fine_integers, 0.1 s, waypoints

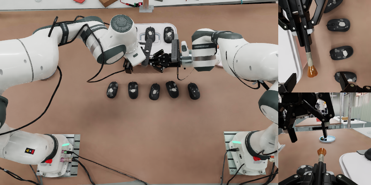R 425 4 209, 8 97 -24, 99 -10 -5, 14. L 403 81 248, 14 -5 -99, -96 22 -15, 86. Camera -37 31 1053, 32 2 -95, -1 -100 -3
42486,351,20894,-14802,-12860,-11081,1388,40268,8076,24753,-19022,23885,-1902,8610

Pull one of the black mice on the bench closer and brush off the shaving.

41697,645,21155,-17584,-13542,-8565,22,36932,9730,20630,-14813,23601,-1509,8607
